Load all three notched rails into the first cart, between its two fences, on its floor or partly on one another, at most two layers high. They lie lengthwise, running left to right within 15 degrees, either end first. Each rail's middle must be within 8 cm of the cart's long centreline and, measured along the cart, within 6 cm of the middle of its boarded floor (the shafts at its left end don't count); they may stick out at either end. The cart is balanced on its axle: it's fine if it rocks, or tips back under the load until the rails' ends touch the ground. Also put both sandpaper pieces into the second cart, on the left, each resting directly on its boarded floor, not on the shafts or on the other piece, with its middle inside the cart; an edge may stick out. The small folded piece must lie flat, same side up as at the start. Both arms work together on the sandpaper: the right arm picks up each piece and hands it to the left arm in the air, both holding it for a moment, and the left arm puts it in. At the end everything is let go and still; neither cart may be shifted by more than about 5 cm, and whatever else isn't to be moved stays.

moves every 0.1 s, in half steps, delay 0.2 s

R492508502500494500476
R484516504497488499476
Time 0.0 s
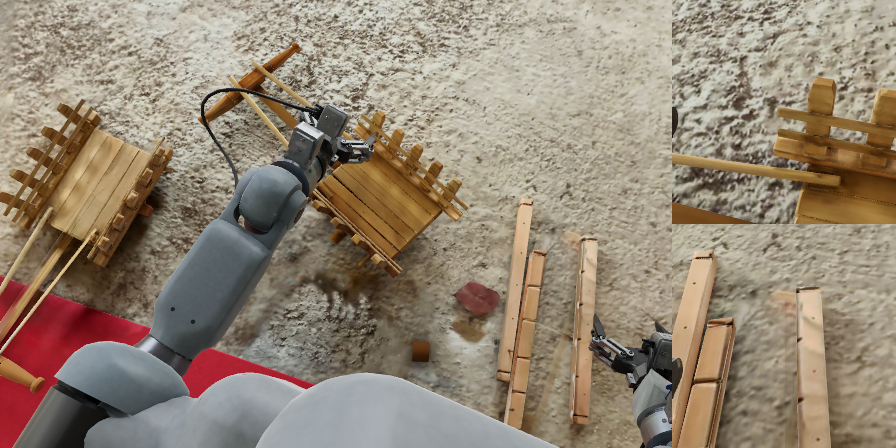C573 R627747281512563577599498486102e586676142 L512742371542556571586502448101e433700240

R467538506495474498482
R451552510495462498500
R441570508490452498500
R436576511489446497500
R438576512489444497500
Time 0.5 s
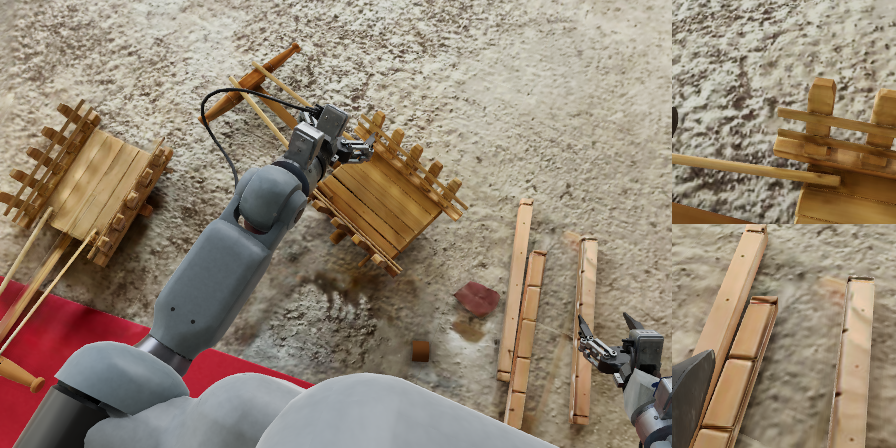C573 R616757283492566575599497513078e594675148 L512742371542556571586502448101e433700240

R438578510490444498500
R438578512489446497500
R438580510489446497500
R435578513490446498500
R436578515490448498500
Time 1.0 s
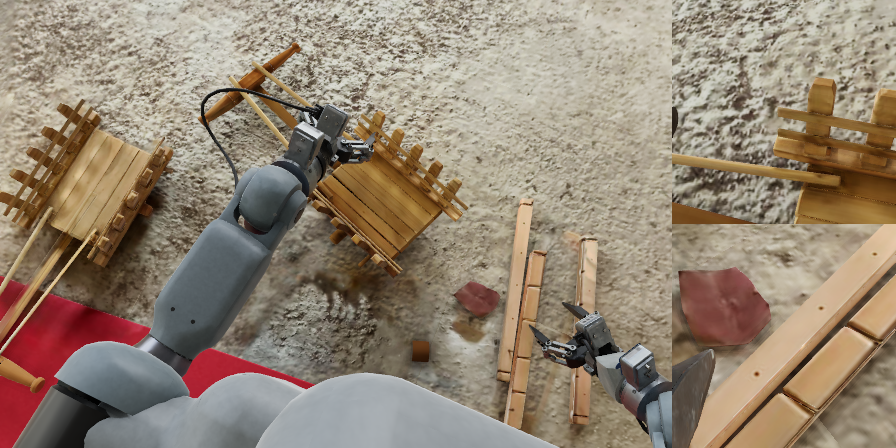C573 R598776286459572556579497561078e606679167 L512742371542556571586502448101e433700240

R444574522492464497500
R451570527495478498500
R462554517497490499500
R478536514
R494518505
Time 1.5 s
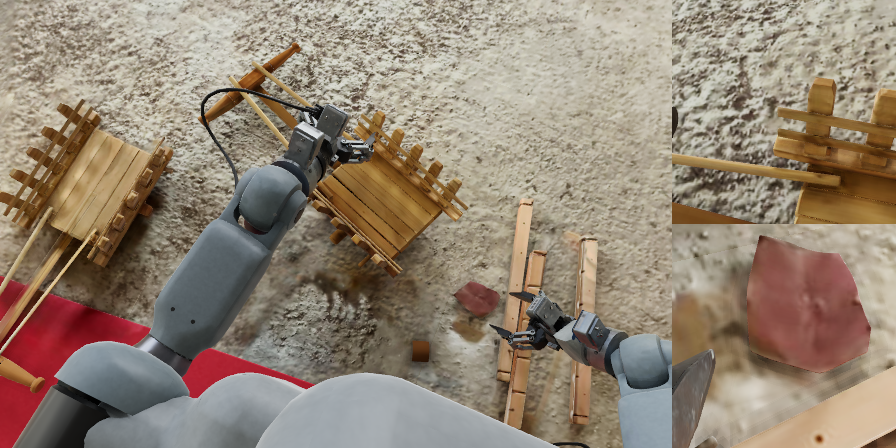C573 R583793291446575538558500581078e606687187 L512742371542556571586502448101e433700240

R498506505
hold
hold
hold
hold
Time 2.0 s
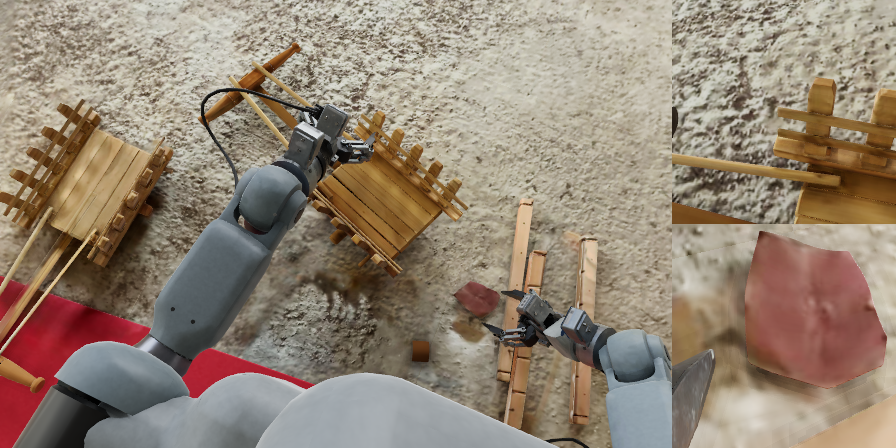C573 R583796291447576538558500581078e604689191 L512742371542556571586502448101e430699240

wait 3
R490510507 L502486486498506501500
R483522515 L501472472499512503500
R481522516 L505480439497530506478
R488518511 L506500407493544508478e382446520
R496512505500500500460 L502516391492552511484e373430529
R496508502498500501460 L507524384493556513500
R501504502498500501460 L507528384490554512500
